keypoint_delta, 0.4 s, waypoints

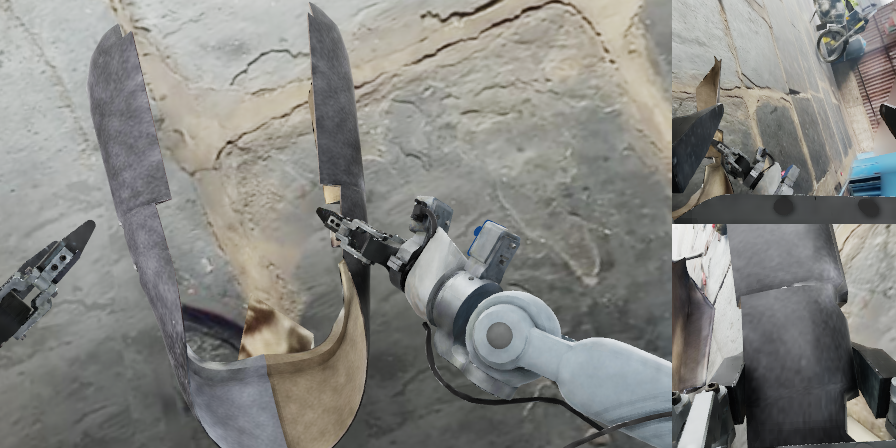R 3 1230 390, -60 53 59, 65 76 -3, 58. L -221 870 264, 53 23 82, 50 -86 -8, 101. Camera 1428, 0 95 30, 100 0 0

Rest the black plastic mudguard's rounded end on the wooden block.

R499503500535544498485477502 L501501500501495500496503501
